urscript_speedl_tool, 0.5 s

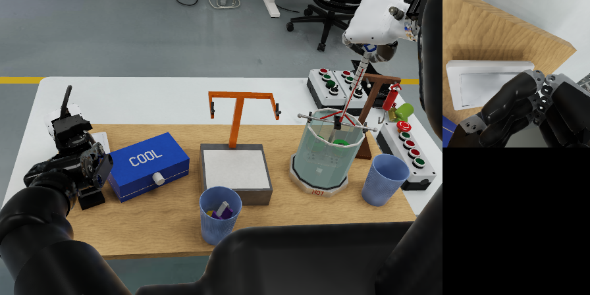R 311 378 653, 15 96 23, -74 -5 67, 13, tips -46 130 177, -52 169 195, -54 128 145, -73 134 134, -93 140 125. L -253 683 714, 31 78 54, -58 -30 76, 0, tips 35 119 188, 36 156 198, 41 122 149, 63 127 142, 84 130 134. Camera 742, 7 70 71, 99 -10 0

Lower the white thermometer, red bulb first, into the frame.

speedl(in_tool([0.009, 0.000, 0.027, 0.00, 0.00, 0.00]), a=5) # right
rq_move(255) # right
set_thumb([0.000, 0.000, 0.000]) # right
set_index([0.000, 0.000, 0.000]) # right
set_middle([0.000, 0.000, 0.000]) # right
set_ring([0.000, 0.000, 0.000]) # right
set_little([0.000, 0.000, 0.000]) # right
speedl(in_tool([0.000, 0.000, 0.000, 0.00, 0.00, 0.00]), a=5) # left
rq_move(255) # left
set_thumb([0.000, 0.000, 0.000]) # left
set_index([0.000, 0.000, 0.000]) # left
set_middle([0.000, 0.000, 0.000]) # left
set_ring([0.000, 0.000, 0.000]) # left
set_little([0.000, 0.000, 0.000]) # left
